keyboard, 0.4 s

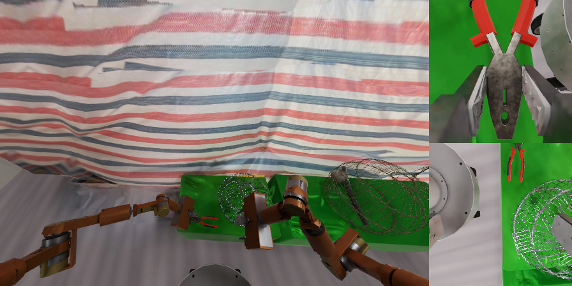R 104 620 101, -30 95 2, 7 0 100, 78. L -118 908 180, 49 86 -13, -16 -6 -99, 22. Base. Camera 998, 0 76 65, 100 0 0

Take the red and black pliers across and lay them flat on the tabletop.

R> x1 L> a68 f61 w50 i3 q4 j2 x15
